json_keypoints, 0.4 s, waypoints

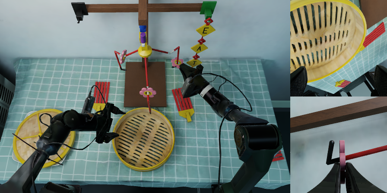R 474 -153 194, 81 59 -4, 16 -15 98, 6. L 240 99 184, 21 -58 -79, 84 -31 45, 78. Camera 0 -10 949, 41 1 -91, 0 -100 -1
{"right": {"points": [376.8, -223.2, 198.6, 471.6, -150.6, 181.4, 475.7, -154.5, 206.4]}, "left": {"points": [215.4, 167.7, 278.4, 281.0, 83.2, 205.3, 199.1, 113.9, 161.7]}}

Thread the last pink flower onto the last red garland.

{"right": {"points": [360.8, -203.6, 224.4, 465.2, -144.1, 216.4, 464.1, -142.9, 236.4]}, "left": {"points": [215.3, 167.6, 278.2, 281.0, 83.0, 205.1, 198.7, 113.9, 161.4]}}
